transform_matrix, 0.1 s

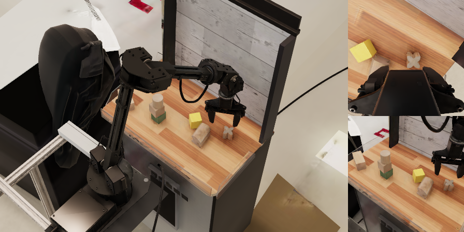R 317 -82 72, -1 -2 -100, 47 -88 2, 51. Camera -377 -510 1135, 46 39 -79, 65 -76 0
matrix: 0.882 0.472 -0.010 0.317 0.471 -0.882 -0.023 -0.082 -0.019 0.016 -1.000 0.072; gripper: 0.051

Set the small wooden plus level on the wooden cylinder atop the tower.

matrix: 0.882 0.471 -0.009 0.318 0.471 -0.882 -0.011 -0.092 -0.013 0.006 -1.000 0.066; gripper: 0.050
